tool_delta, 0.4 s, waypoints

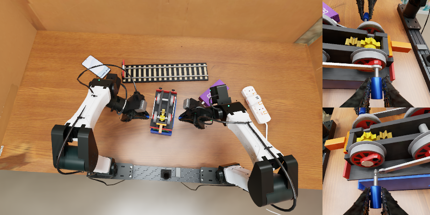R 98 756 200, -82 58 1, 16 20 97, 11. L -61 739 204, 80 55 -23, -15 -18 -97, 11. Camera 901, 1 95 31, 100 -1 0

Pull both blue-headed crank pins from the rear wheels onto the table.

R498503489498502495489 L492494488501500501489
